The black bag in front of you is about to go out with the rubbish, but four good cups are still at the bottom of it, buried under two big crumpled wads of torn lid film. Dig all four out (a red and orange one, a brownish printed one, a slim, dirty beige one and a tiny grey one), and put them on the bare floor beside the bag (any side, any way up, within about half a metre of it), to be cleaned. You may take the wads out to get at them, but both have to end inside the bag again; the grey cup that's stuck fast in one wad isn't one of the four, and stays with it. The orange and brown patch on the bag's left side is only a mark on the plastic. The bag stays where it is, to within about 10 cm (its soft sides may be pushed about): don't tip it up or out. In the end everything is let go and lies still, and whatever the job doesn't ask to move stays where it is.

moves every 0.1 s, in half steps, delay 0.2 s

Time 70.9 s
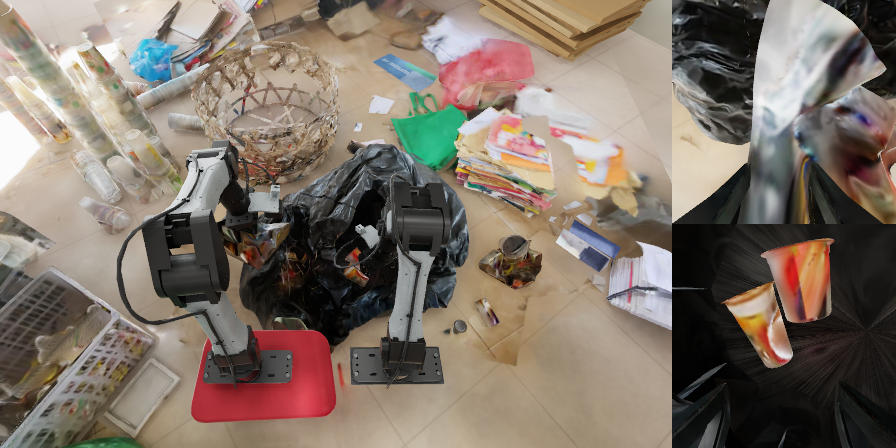C558 R529742361473596502578521558066 L448687365517599502511500401036

hold
hold
hold
hold
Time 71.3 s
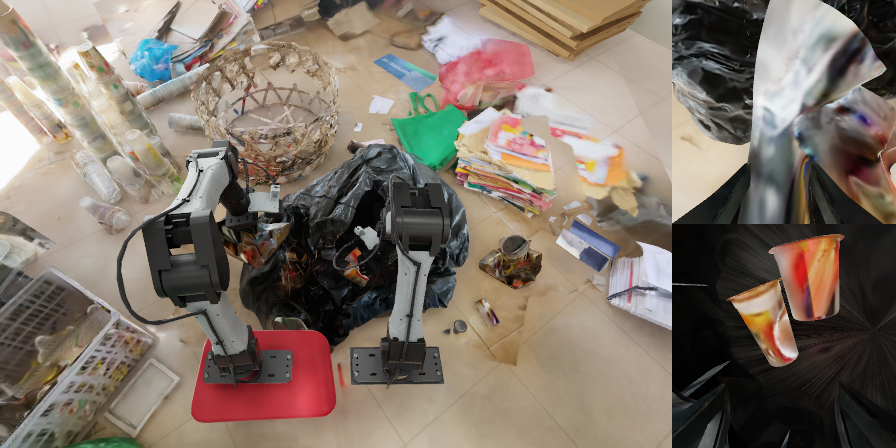C558 R528743360472596501578522559066 L448687365517599502511500401036

hold
R492526501498492504500
R484554497495482507500
R484560495493482507500
R482558500497484506500
R483548514501486506500
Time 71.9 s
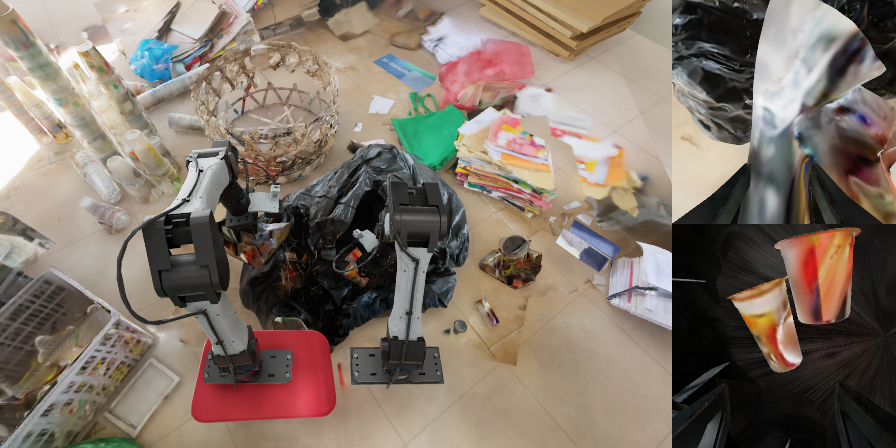C558 R527748358470595497574525562066 L448687365517599501511500401036

R483546516501488506500
R487538511500490504500
R489532509500494504500
R491528511
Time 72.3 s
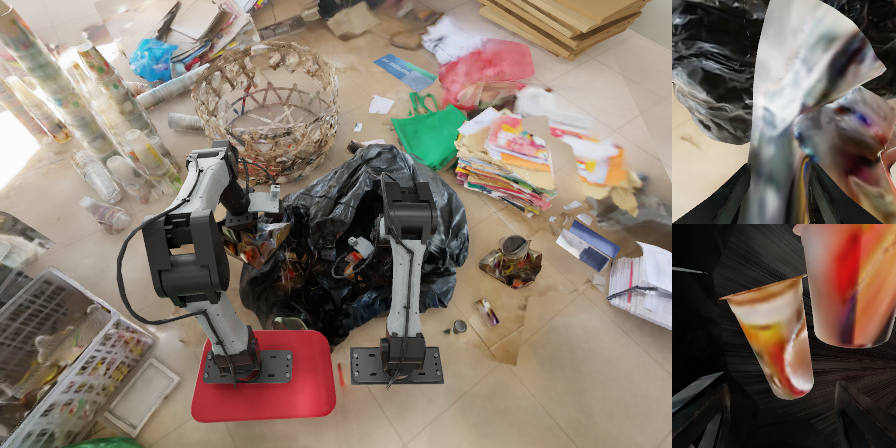C558 R524756357468595493569528567066 L448687365517599501511500401036

R491526511
R493524511
R493522511
R493522507
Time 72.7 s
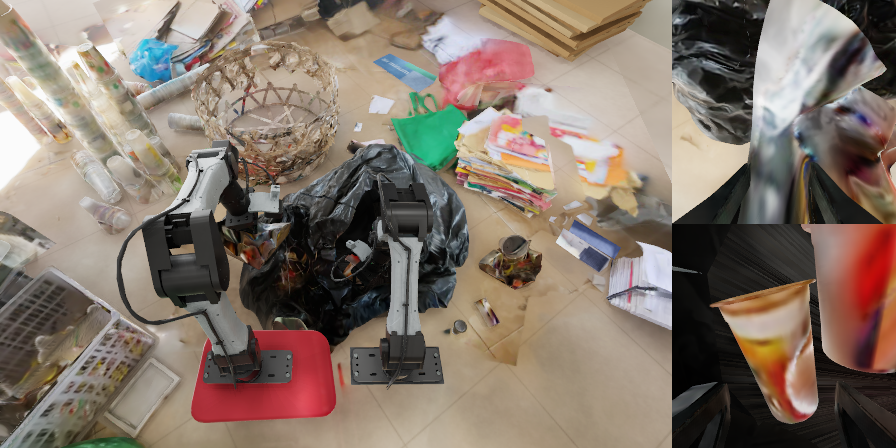C558 R523760357467594492567529568066 L448687365517599501511500401036

R492524505
R494520503
R496516500498502500495
R498512500498504500495
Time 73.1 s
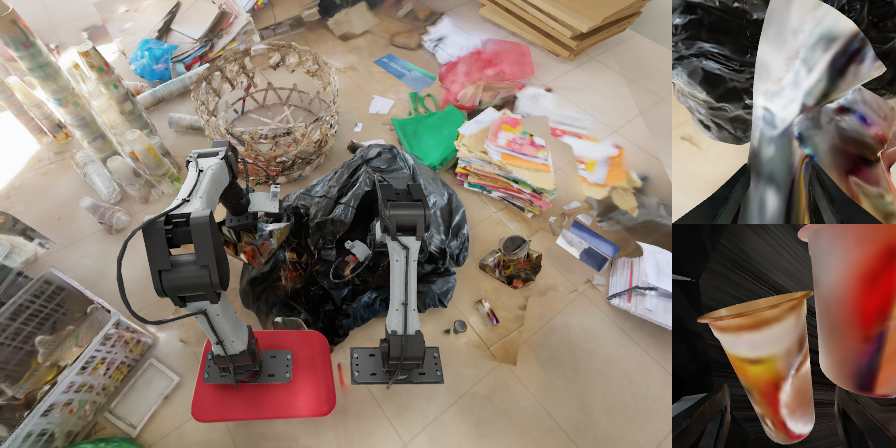C558 R522762358467594493566528569066 L448687365517599501511500401036

R498510500498504500493
R498508500498504500493
R498508498496504500493
R498506500498504500493
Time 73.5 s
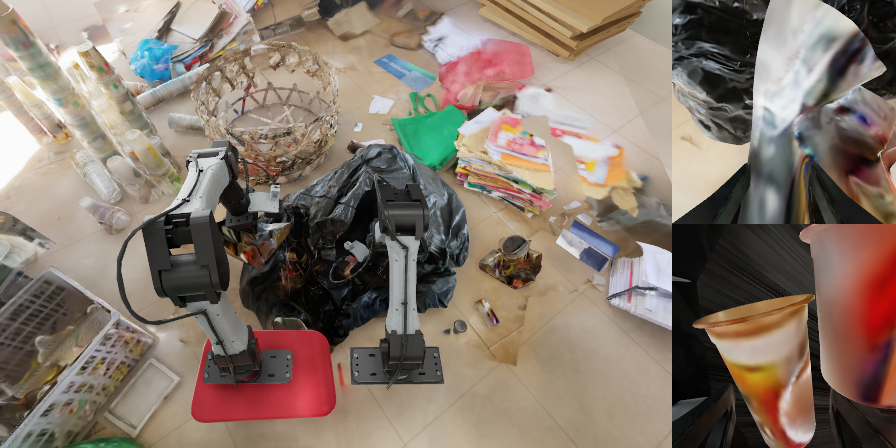C558 R522763358467594493566528570058 L448687365517599501511500401036

R499504506500502500493
R501500508500502500493
R501500506500500500493
R500500502500500500493
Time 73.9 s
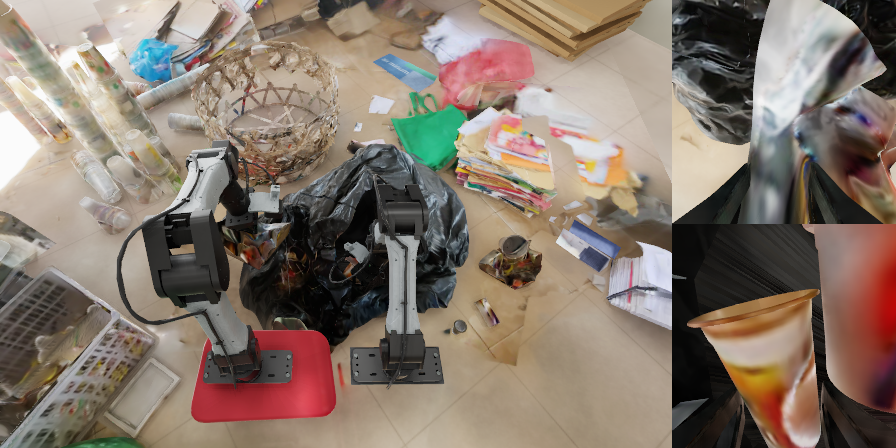C558 R522764358467594493567529568047 L448687365517599501511500401036

R502500498500500500493
R502500496500500500493
R502500496500500500493
R502500496500500500495
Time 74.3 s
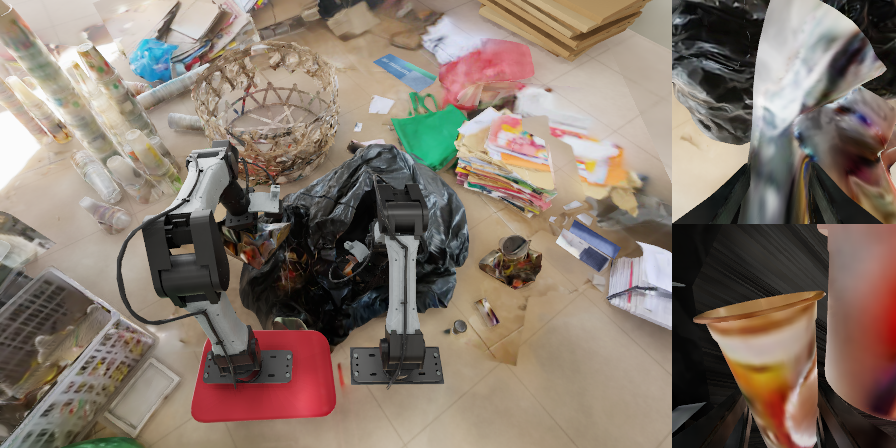C558 R522764359467594493567528568041 L448687365517599501511500401036

R502500496498500500495
R502500496500500500506
hold
R502500496
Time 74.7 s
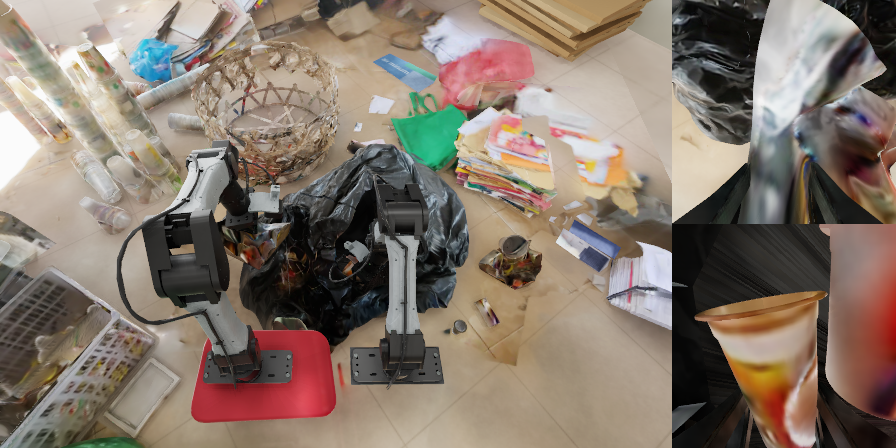C558 R522764359467594493567528568040 L448687365517599501511500401036

R502500496
R502500496
hold
hold
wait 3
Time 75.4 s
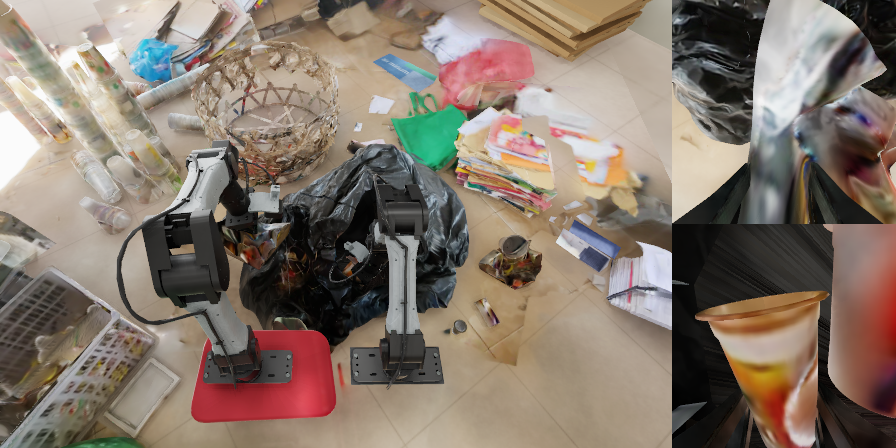C558 R522764358467594493567529568040 L448687365517599501511500401036

hold
R508462503
R516422505
R527382514506502499500
R538360537516504501500
R547356532522508502500
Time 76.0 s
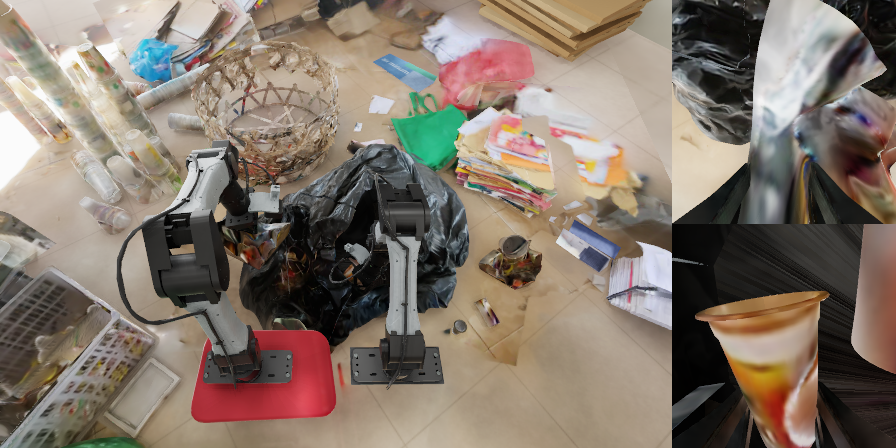C558 R523756354467594489567532567040 L448687365517599501511500401036

R552360517522512504500
R564370498520514502500
R575378491520516500500
R579408485516512499500
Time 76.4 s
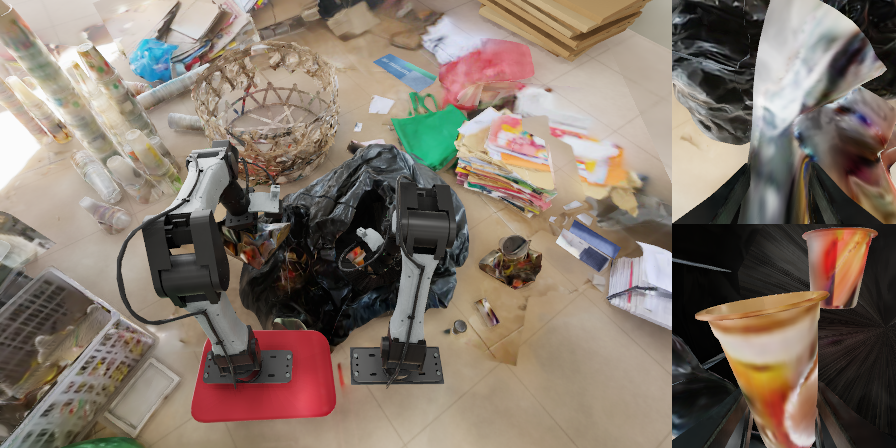C558 R530737356466594498572528564040 L448687365517599501511500401036

R577436481512510495500
R574456475507506493500
R552468479505502493500
R558470481507502491500
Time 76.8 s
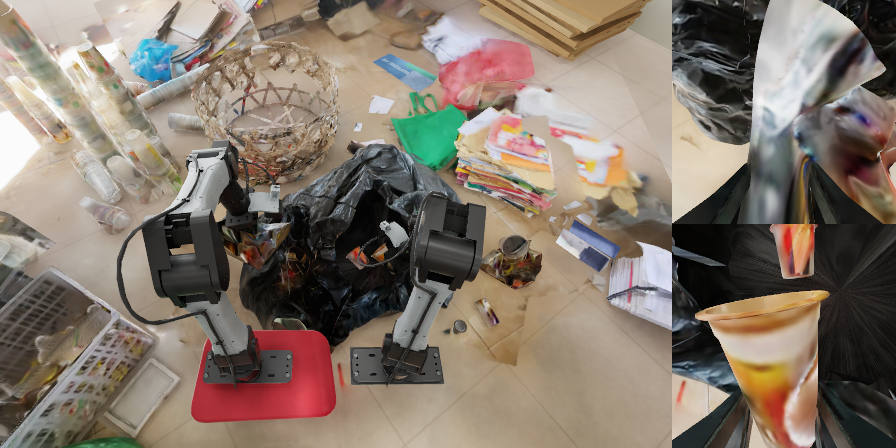C558 R543723353467594506578524557040 L448687365517599501511500401036

R568472474505504489500
R581472466505506488500
R564476476505502488500
R562480472503502488500
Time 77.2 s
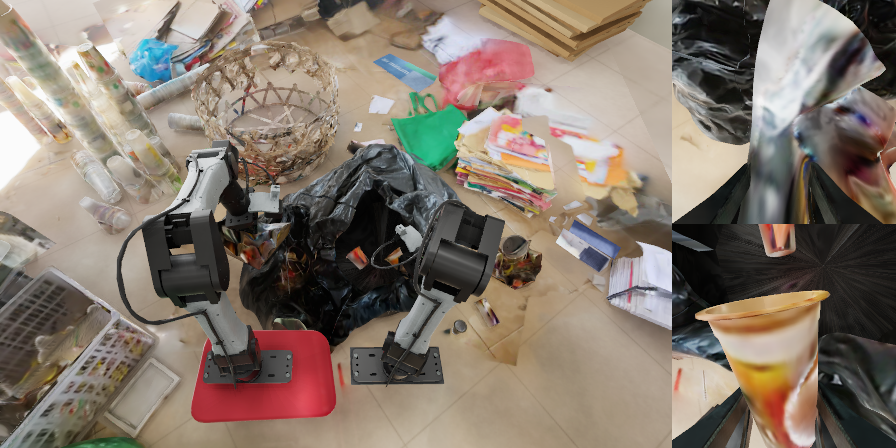C558 R553720348469595509582522553040 L448687365517599501511500401036

R567482464503502490500
R578484455503506488500
R561484464503502488500
R557488461503500490500
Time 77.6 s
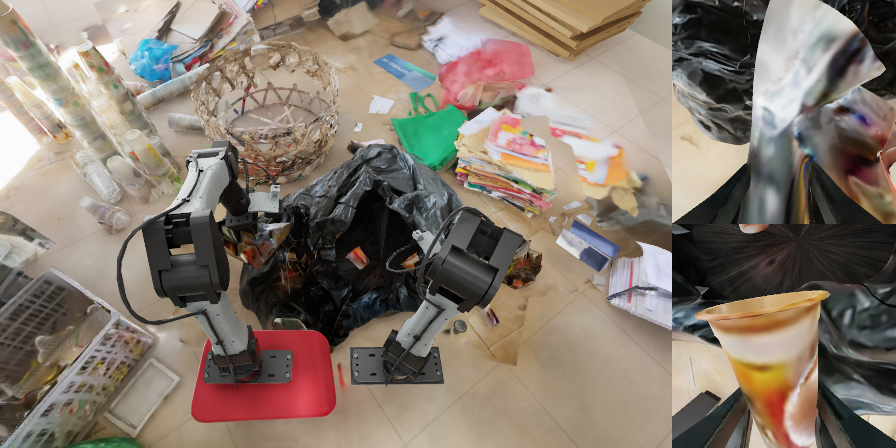C558 R563719343472595511585519549040 L448687365517599501511500401036

R558494453503502490500
R567498442501506490500
R552496457501502490500
R552500459503500490500
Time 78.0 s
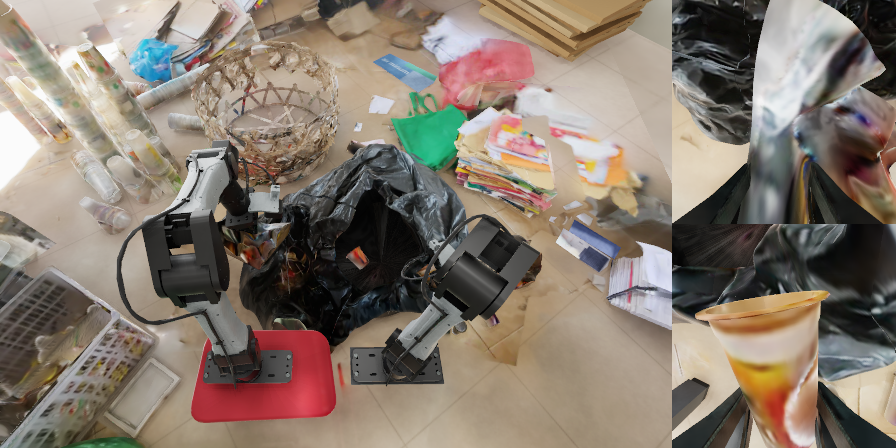C558 R573719335475596513588517544040 L448687365517599501511500401036

R554508451503500490500
R560514436503502492500
R546512452501500492500
R542518450499498494500
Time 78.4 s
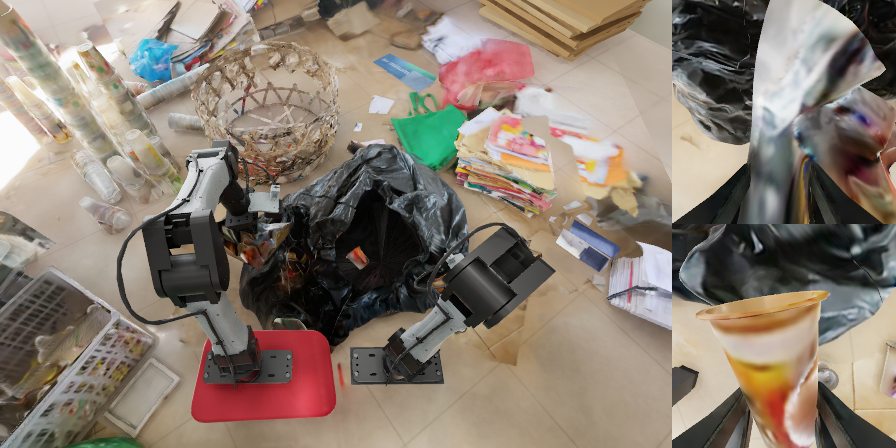C558 R582720326480597516591513539040 L448687365517599501511500401036

R543522446500500496500
R552528433500504496500
R542520450
R546518452501500494500
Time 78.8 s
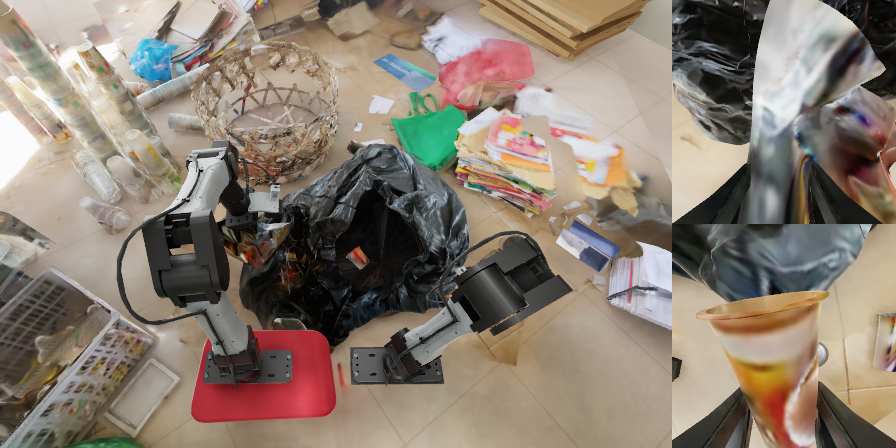C558 R588723318481597518593511536040 L448687365517599501511500401036

R556518449501500492500
R569520439503504492500
R560512456501500490500
R562516458501500488500
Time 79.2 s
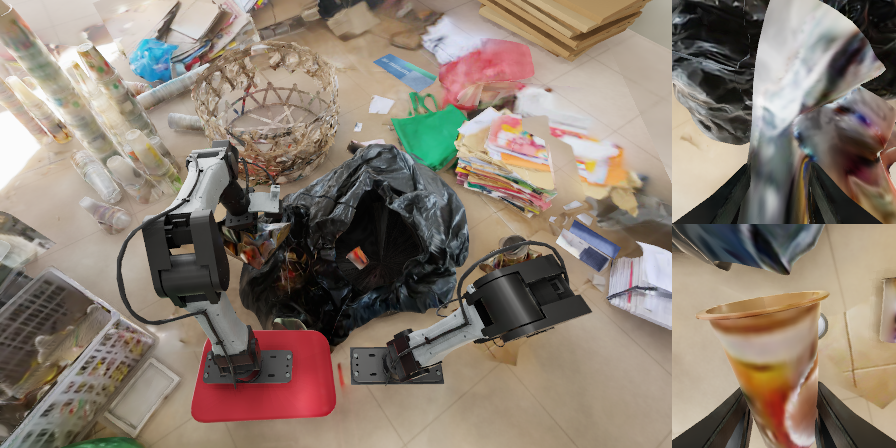C558 R593727309482596519594512531040 L448687365517599501511500401036

R564522452501500490500
R573528439501504492500
R558520455501500492500
R553532463501498490500
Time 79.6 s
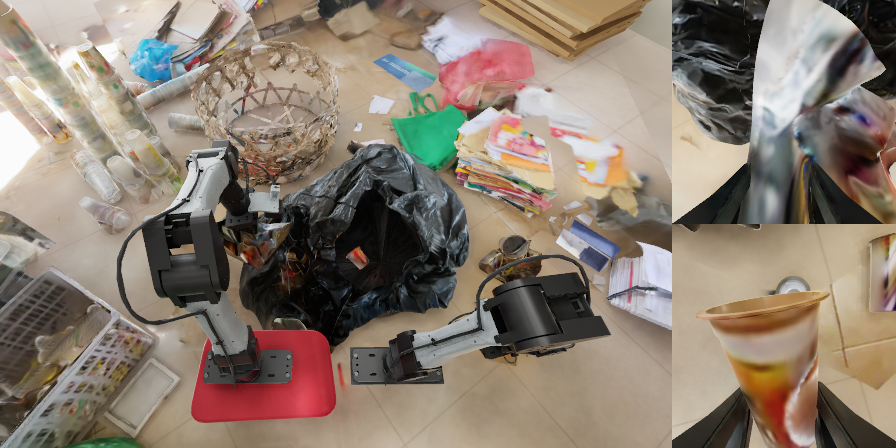C558 R600732301485596522596509528040 L448687365517599501511500401036

R549548467501498492500
R549562461499502494500
R537572470
R528574481
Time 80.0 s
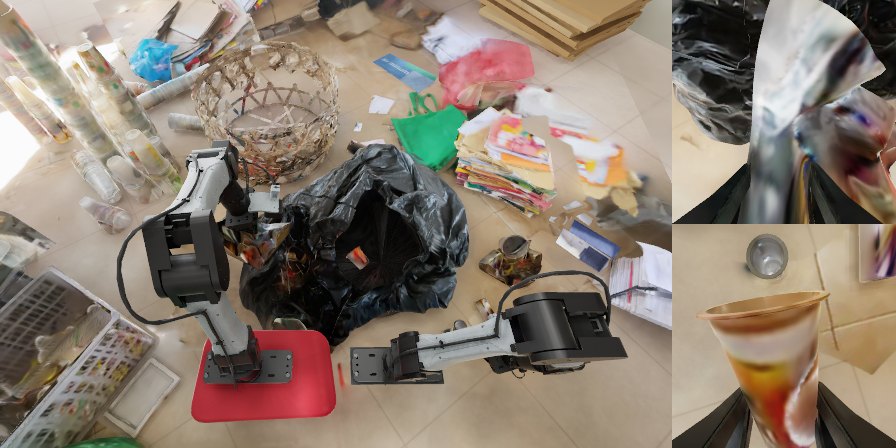C558 R607739295487597523596507526040 L448687365517599501511500401036

R521572488
R517548490
R519540492
R523536492499500494500
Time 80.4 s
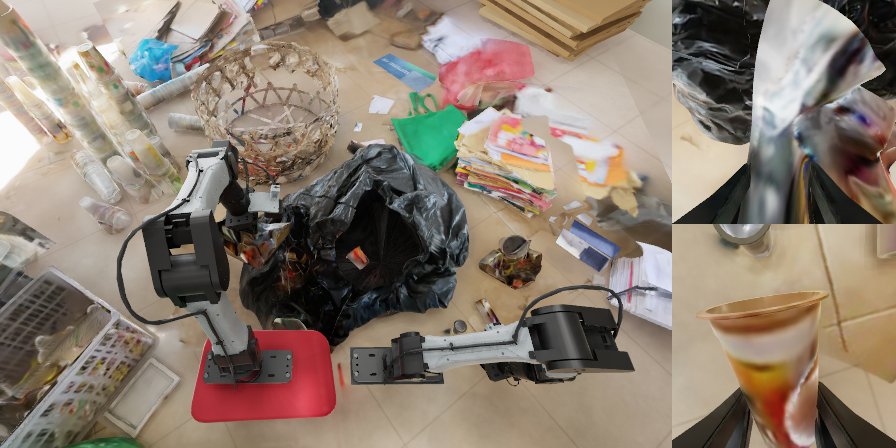C558 R608752292487596523597506525040 L448687365517599501511500401036

R521538492
R515532493
R518526494
R520522494
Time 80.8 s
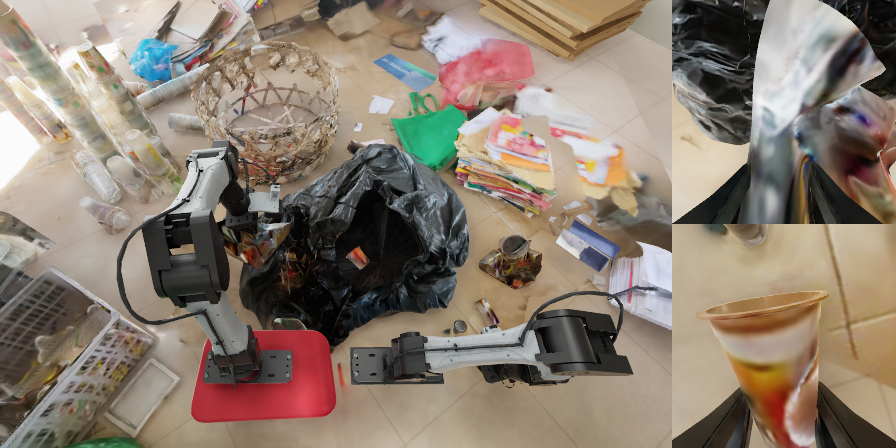C558 R609758292488596523597506525040 L448687365517599501511500401036

R520520494
R518520494
R520520494
R520518494
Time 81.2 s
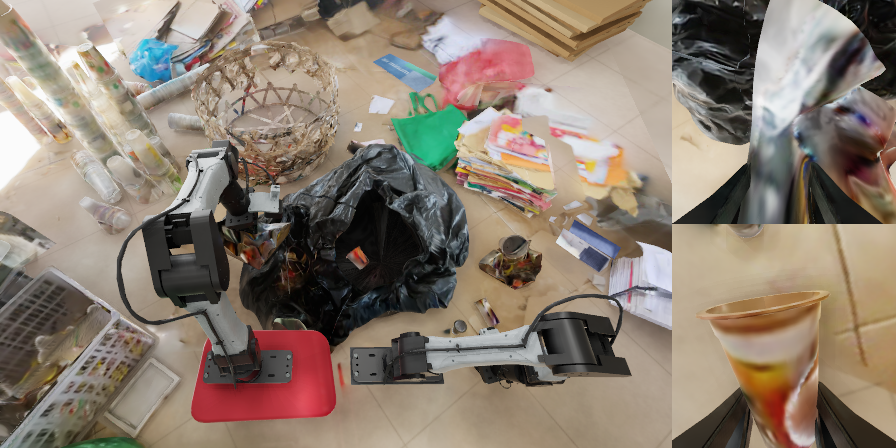C558 R609762292488596523597506525040 L448687365517599501511500401036

R518512494500500496527
R518506494500500496527
R518502494500500496513
R518502494
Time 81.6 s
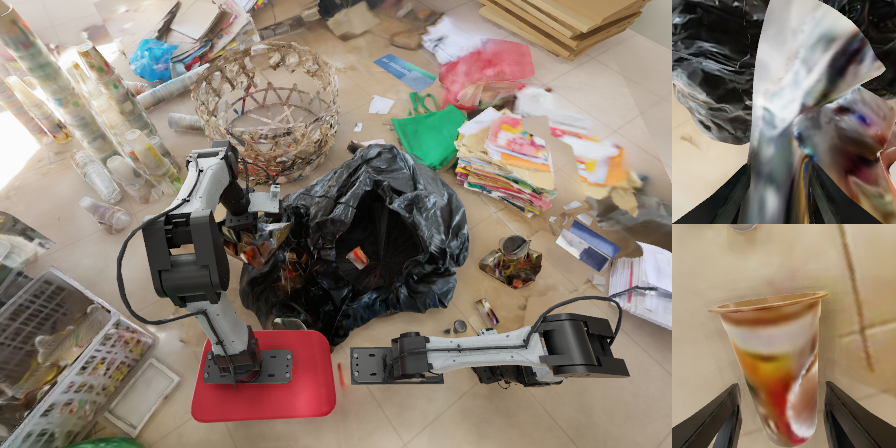C558 R609764292488596523597506525059 L448687365517599501511500401036

R518502494
R518502494
R514502497
R508502497
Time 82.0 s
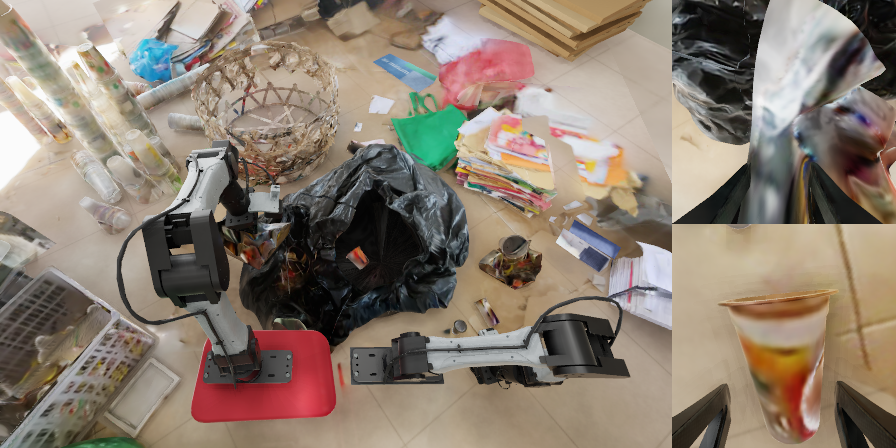C558 R610764292489597523597505525065 L448687365517599501511500401036

hold
hold
hold
hold
